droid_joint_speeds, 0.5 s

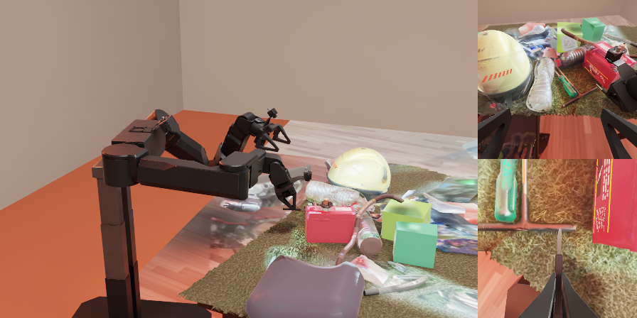R joints -89 10 95 -88 -97 -71 57, 647 -6 64, 40 0 -92, 11 -99 4, 6. L joints 44 -27 -13 121 40 13 -86, 594 191 225, 84 -34 -43, -38 -92 -1, 99. Torso joints 120. Base. Camera 675 -1691 853, -12 93 -34, 99 13 0

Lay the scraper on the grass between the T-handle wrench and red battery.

[-0.02, -0.27, 0.09, 0.76, 0.02, 0.53, 0.06, 1.00, 0.08, -0.17, -0.21, 0.03, 0.15, 0.27, 0.18, 0.01, 0.000, 0.000, 0.000, 0.000]
